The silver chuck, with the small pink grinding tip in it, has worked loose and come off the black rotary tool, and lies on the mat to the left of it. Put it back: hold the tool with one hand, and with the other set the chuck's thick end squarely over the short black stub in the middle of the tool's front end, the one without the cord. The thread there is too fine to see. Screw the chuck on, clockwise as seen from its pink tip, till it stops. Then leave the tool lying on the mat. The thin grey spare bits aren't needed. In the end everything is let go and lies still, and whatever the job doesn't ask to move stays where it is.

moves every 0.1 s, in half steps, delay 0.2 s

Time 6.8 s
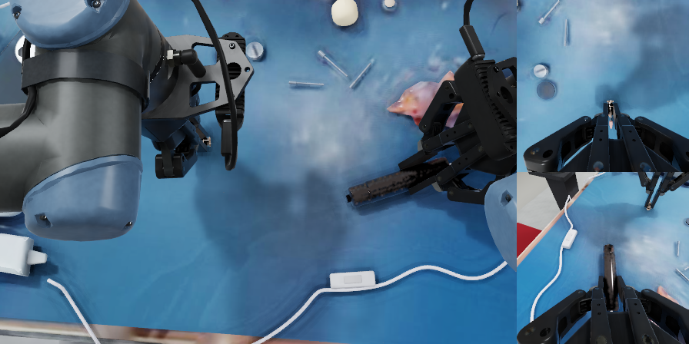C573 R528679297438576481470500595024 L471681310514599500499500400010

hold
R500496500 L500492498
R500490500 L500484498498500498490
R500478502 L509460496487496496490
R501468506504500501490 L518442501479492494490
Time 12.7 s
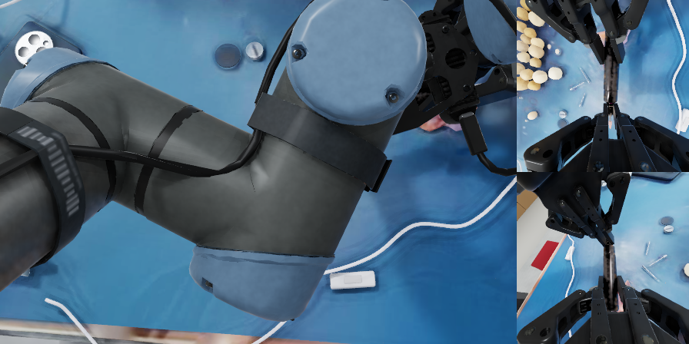C573 R529664313445573459471529591024 L510664307503597522530521407010

L498508500500500500513
L496514501
L497512505500500500494
L496510501500500500494
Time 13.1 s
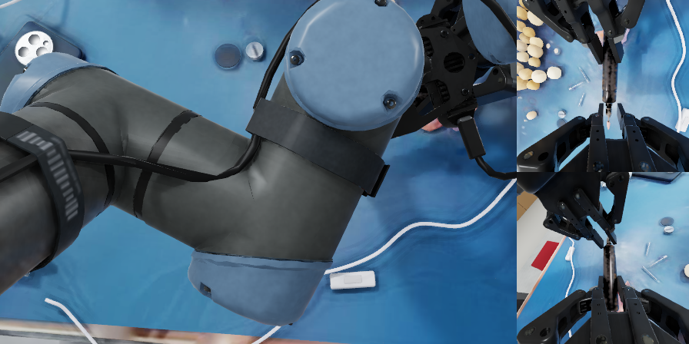C573 R528664313445573459471529591024 L510665308503597523530521407023

L498504500500500500477
L500504500500500500482
R502500500489500498490 L500504500513500506483
R502500500479500494490 L500504502526500509490
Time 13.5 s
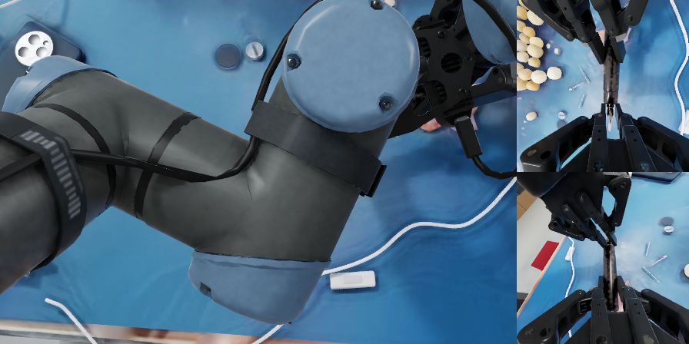C573 R529664313445573459471529591024 L509665308504597523530521407010

R502498498459500487490 L499500504548500516490
R500498498448500483490 L497500505560500519490
R500500498440500481490 L497498505571500524490
R500502498438500481490 L496498503571500524490
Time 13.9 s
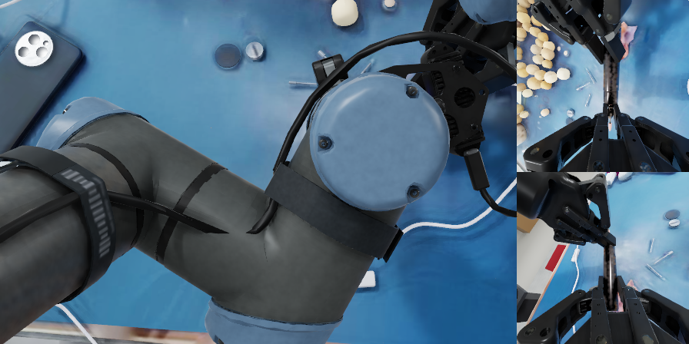C573 R529664313451564441475554580024 L510665309494585552526552418011

R500500498450500485490 L496498503558500518490
R499500496461500489490 L496498501543500514490
R498500498480500493490 L496500501522500508490
R500500498491500498490 L496500499509500504490
